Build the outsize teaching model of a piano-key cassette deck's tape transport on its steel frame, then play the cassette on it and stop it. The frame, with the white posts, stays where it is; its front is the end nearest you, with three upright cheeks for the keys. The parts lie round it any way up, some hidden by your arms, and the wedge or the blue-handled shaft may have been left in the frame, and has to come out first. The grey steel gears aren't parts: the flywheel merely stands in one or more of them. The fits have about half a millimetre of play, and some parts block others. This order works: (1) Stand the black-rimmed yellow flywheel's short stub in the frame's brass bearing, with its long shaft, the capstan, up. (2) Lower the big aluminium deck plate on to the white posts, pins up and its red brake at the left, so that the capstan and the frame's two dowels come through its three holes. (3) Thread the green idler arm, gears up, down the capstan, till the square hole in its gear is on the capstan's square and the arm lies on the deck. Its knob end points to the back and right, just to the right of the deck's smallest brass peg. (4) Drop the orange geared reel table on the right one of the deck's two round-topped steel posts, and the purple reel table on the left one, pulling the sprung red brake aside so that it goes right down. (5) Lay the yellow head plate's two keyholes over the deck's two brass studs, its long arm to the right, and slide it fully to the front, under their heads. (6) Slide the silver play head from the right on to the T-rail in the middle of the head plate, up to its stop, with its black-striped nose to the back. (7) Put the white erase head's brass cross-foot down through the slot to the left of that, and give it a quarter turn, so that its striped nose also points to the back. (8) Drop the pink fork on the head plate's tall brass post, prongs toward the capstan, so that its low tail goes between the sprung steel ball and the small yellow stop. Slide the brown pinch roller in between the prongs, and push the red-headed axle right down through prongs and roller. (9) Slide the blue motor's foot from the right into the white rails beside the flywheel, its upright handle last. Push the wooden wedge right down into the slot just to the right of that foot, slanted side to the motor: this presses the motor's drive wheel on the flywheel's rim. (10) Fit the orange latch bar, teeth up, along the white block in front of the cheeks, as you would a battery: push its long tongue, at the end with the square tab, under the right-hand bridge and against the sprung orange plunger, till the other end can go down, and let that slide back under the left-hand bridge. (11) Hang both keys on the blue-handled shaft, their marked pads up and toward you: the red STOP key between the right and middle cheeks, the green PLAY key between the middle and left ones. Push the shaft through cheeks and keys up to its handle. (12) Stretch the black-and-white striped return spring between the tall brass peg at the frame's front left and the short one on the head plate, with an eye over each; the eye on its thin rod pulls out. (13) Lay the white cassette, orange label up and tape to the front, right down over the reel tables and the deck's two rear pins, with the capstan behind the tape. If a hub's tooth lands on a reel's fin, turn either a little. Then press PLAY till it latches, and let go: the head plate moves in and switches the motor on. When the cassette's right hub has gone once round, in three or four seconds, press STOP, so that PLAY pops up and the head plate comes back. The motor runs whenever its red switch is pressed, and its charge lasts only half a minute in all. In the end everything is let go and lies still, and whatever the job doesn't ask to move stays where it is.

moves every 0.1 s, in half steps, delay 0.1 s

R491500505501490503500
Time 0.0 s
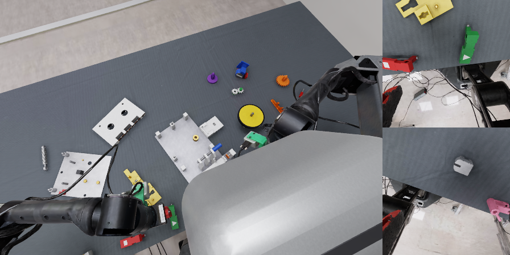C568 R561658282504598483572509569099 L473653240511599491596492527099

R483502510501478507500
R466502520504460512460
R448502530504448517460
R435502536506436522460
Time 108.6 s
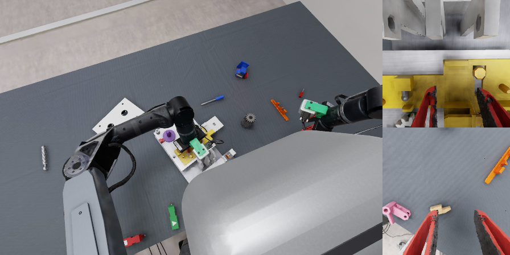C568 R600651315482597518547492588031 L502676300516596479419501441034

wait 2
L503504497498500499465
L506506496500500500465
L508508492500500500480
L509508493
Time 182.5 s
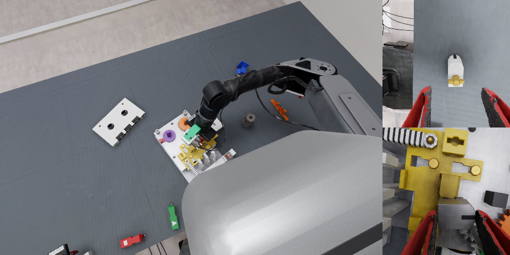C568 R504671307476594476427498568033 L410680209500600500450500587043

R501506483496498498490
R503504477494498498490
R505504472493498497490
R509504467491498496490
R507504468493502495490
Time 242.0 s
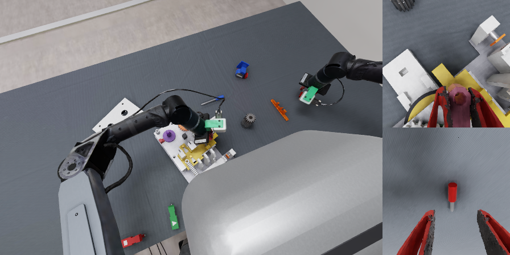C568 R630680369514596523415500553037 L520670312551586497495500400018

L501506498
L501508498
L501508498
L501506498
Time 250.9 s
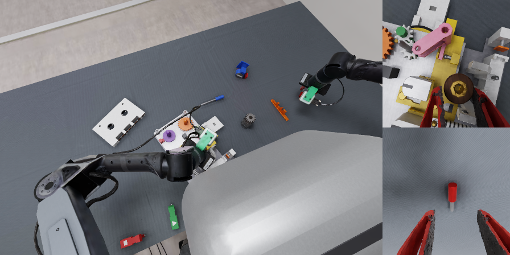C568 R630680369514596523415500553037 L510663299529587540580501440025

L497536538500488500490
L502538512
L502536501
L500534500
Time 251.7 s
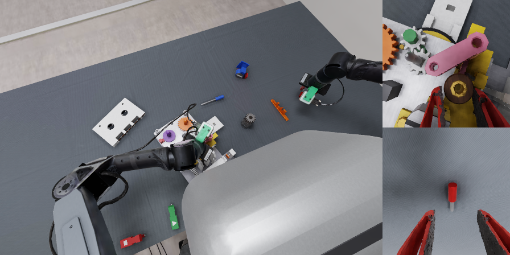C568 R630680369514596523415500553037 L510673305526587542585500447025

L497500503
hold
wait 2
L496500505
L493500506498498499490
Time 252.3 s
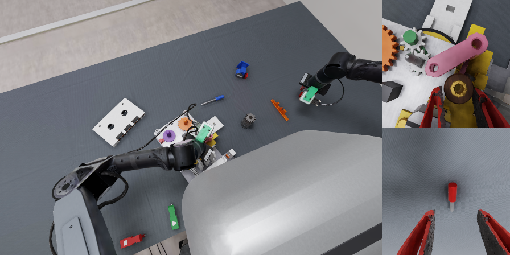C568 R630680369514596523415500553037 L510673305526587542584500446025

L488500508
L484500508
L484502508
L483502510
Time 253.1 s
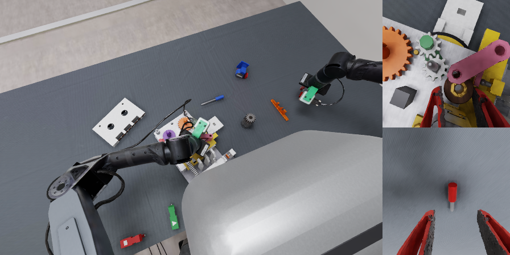C568 R630680369514596523415500553037 L507673309526587542585500447025

hold
hold
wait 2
L503500499500502500490
hold
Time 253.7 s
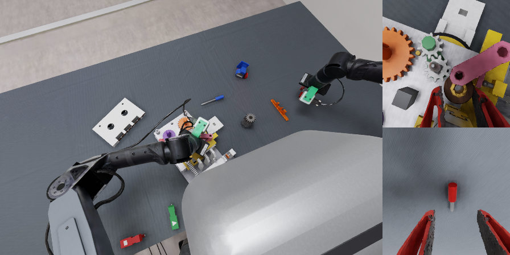C568 R630680369514596523415500553037 L507673310526587542585500447025

hold
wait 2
L500500500500500500514
L500500500500500500512
L500500500500500500510
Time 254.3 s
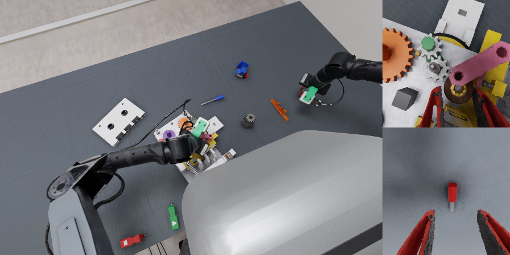C568 R630680369514596523415500553037 L507673310526587542585500447031

hold
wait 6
R480498492499492502500 L496486494
R460494481501482503500 L491472485
R424488464506466502515 L478462476500496500500
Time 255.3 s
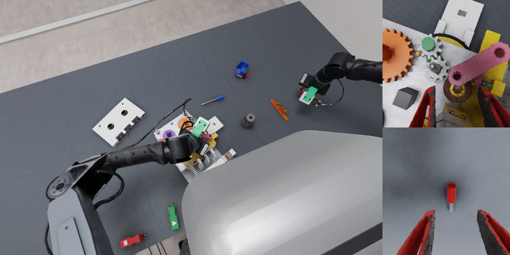C568 R628680368513596523414499551037 L507671309526587542584500446036

R400484454507454503515 L463462469498492499500
R385482443507448505508 L432466450494482500500
R381480442507446505500 L406470435492474499500
R377480438507444505500 L386480424490470498500
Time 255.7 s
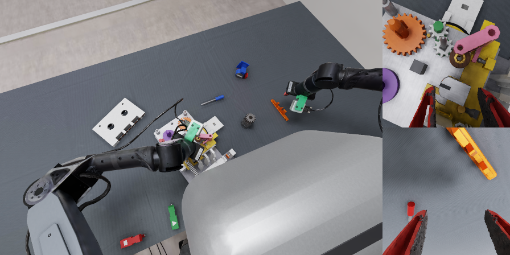C568 R608677360502595530403495522051 L499664301525587542588498453036

R374480439507444503500 L379486421489466500500
R368480438507444503500 L376488418489464500500
R365480439507442505500 L379486417490466498500
R363482439507442505500 L379486417490466498500
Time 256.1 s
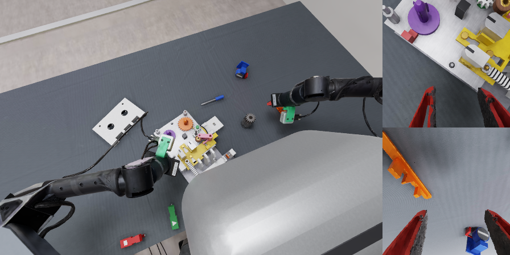C568 R585674348489594533401493485051 L478661286517590540596494473036

R364482437507442505500 L379484417489464500500
R361480438508442506500 L379484415489464500500
R359478437508442506500 L379484415490464498500
R359478437508440506500 L379484415490462498500
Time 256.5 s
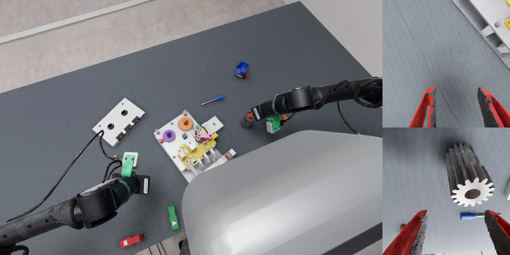C568 R561671337474592530414493449051 L456658270511593536599491494036

R358478436508440508500 L378484414490462498500
R360478435508442508500 L380484413490464498500
R359476433508442506500 L381484411490462498500
R359476433507442505500 L387484418492462499500
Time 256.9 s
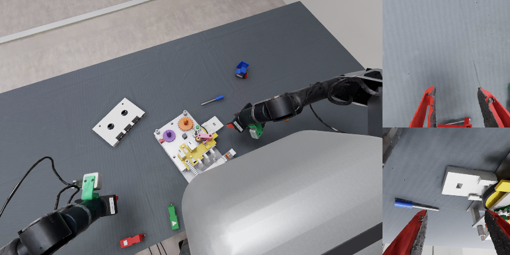C568 R537668326461589523440495420051 L435655253505595531598489516036

R360478435507442505500 L393486423492464499500
R380480445506452507500 L420490443494474500500
R397482451506460507500 L443492459496480500500
R437496469503474503500 L474496478498490499500
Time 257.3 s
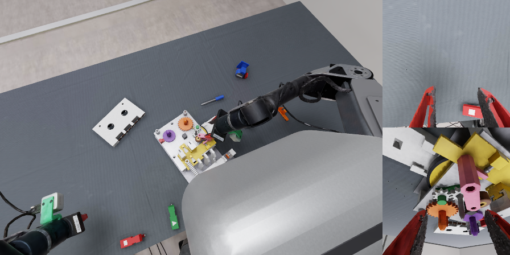C568 R514665315453587512472498404051 L418652241500596527593490535036

R466510484501488503500 L489498491
R488510493 L497500497
R497508497
hold
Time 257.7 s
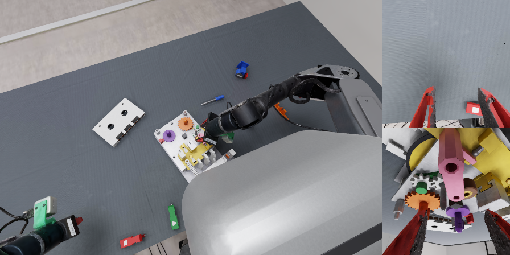C568 R508665312451587509479498402051 L416652239500597526592490537036

hold
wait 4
R501508498
R501518498501500498500
R502526496
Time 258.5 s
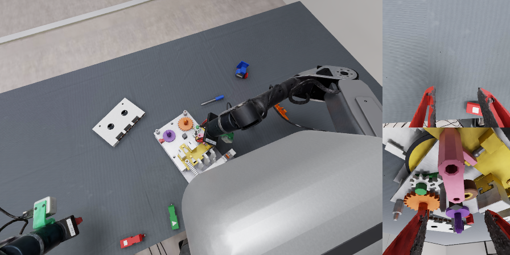C568 R508666312451587509480499402051 L415652239500597526592490538036

R502530496
R502526496
R503520497
R503510499500500500482
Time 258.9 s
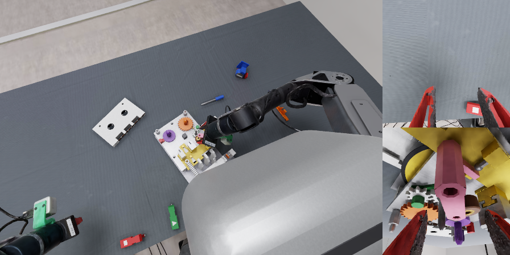C568 R508671312451587509480499402051 L416652239500597526592490538036

R502502501500500500482
R502500501500500500482
R502498501501500498491
R502498501501500498495
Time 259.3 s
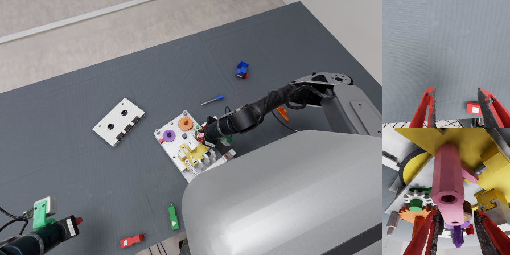C568 R507672312451587509480499402029 L416652239500597526592490538036

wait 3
R501502503
R500504500
R500502500500500500492
R500502500500500500492
R502502501500500500493
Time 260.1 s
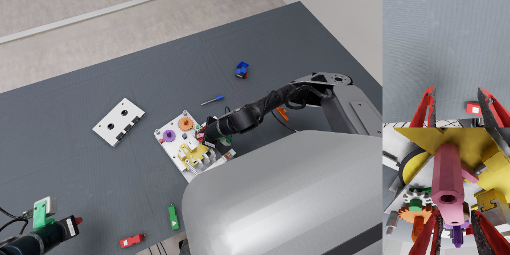C568 R507672312451587509480499402025 L416652239500597526592490538036

R502502501500500500494
R502502501500500500494
R502502501500500500504
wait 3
R503500499
R506500500
R504500500
R504500502
hold
hold
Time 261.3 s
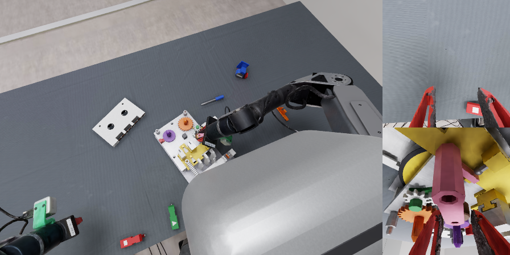C568 R507672312451587509481499402025 L416652239500597526592490538036

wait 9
R504500500
R506500500
R506500500
hold
hold
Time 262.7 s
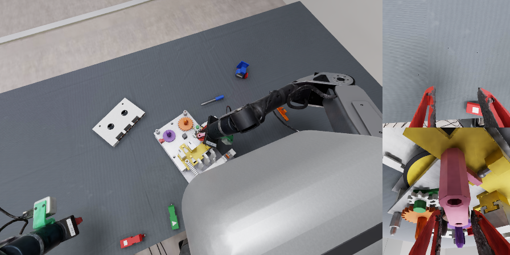C568 R509672312451587510480500402025 L416652239500597526592490538036

hold
R500500496
R500500496
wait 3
R497500497
R496498494
R496498494
hold
R496500498
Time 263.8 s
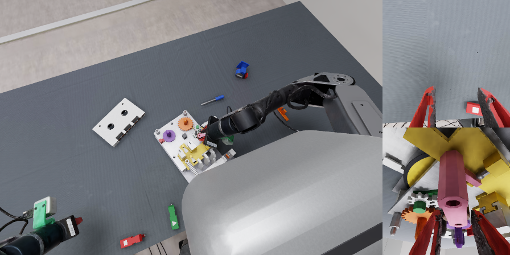C568 R509672312451587510481500402025 L416652239500597526592490538036

R496500498
R496500498
R496500498
hold
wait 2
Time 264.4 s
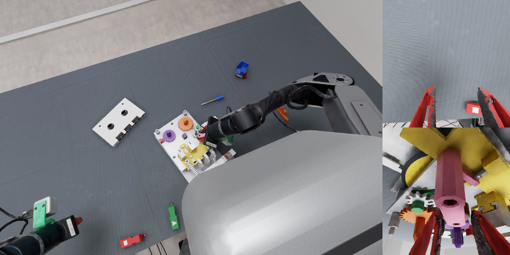C568 R509672312451587509481500402025 L416652239500597526592490538036

hold
R500498500500500500514
R500500500500500500511
R500500500500500500507
hold
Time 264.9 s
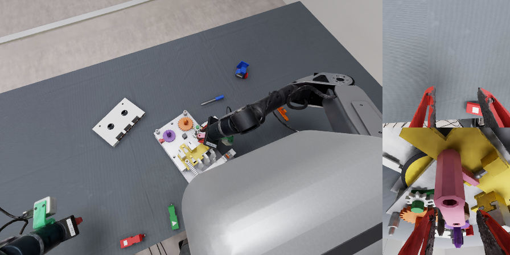C568 R509672312451587509481500402036 L416652239500597526592490538036

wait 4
R509484499
R516470498
R534460506500506500500
R550454521500514500500
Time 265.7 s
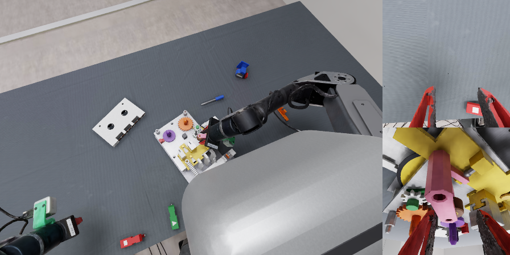C568 R510669310451587508481498402036 L416652239500597526592490538036

R584464544499532497500
R609476565498548495500
R631494576496556494500
R641506578496560494500
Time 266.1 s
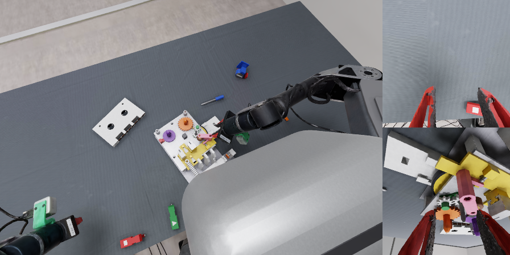C568 R525664316455588515459495409036 L416652239500597526592490538036

R645512578496562494500
R647514574494562493500
R648516571492562492500
R648516571492562494500
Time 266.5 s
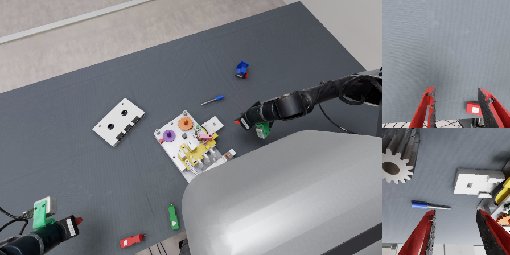C568 R549666330466590527426493433036 L416652239500597526592490538036

R647518572493562495500
R647518572494562493500
R645522567492562492500
R642524566492562494500
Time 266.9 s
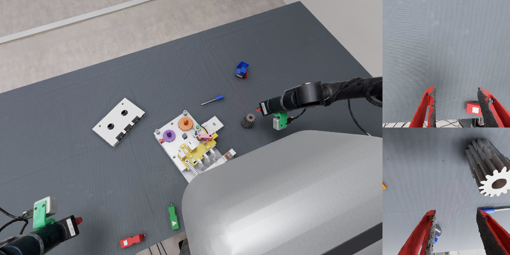C568 R575669343482593533405493468036 L416652239500597526592490538036

R642528566492562494500
R642528566492560494500
R641528563493560495500
R639526562493560495500
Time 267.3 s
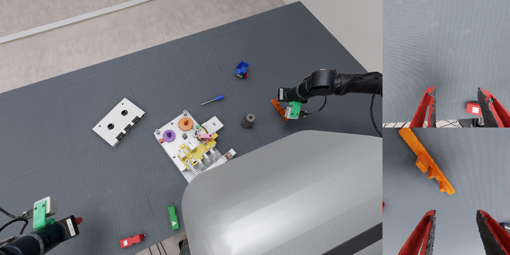C568 R600674355498595531401495509036 L416652239500597526592490538036

R632524557493556495500
R622522555493554497500
R592518540494540498500
R563512531497528497500
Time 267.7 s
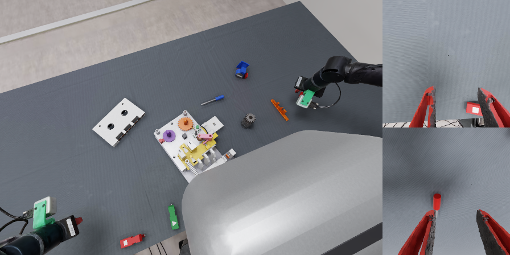C568 R625679366511596525411499545036 L416652239500597526592490538036

R522508514498512499500
R504504506
hold
hold
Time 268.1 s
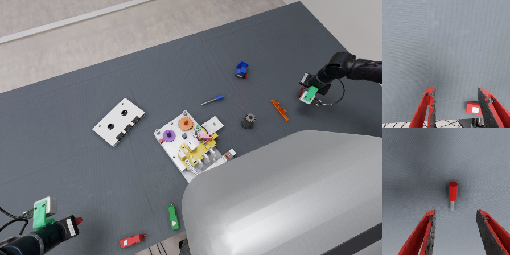C568 R630680369514596523415500553036 L416652239500597526592490538036

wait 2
R503516503500500500494
R504532506500498500494
R505544504
R505546504
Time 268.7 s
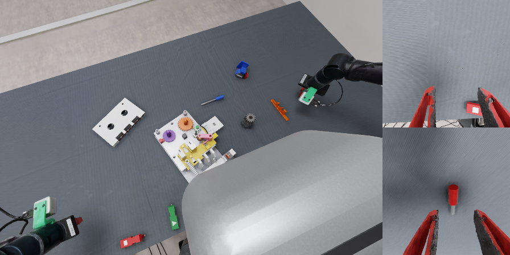C568 R630683370513596523415499553031 L416652239500597526592490538036

R505542504
R504536506
R502528505
R500520504
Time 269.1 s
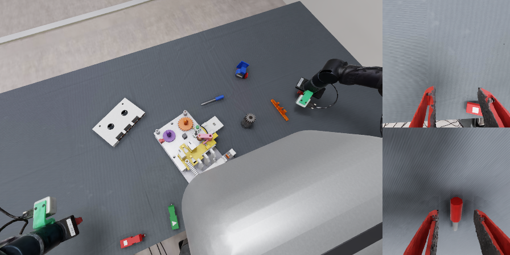C568 R631691371513597522415500553031 L416652239500597526592490538036

R499512502
R500504500
R500500500500496500469
R501500503500496500469
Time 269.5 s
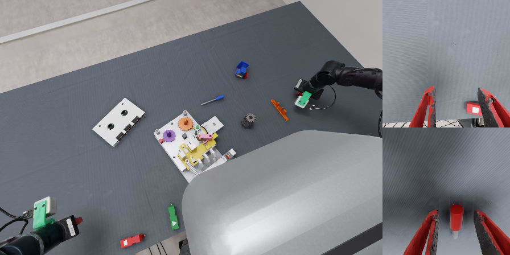C568 R631693371513597522415500553024 L416652239500597526592490538036

R502500501500498500483
R504498502500500500490
R500498500500500500490
R502498501500500500490
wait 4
R500482500
R501464498
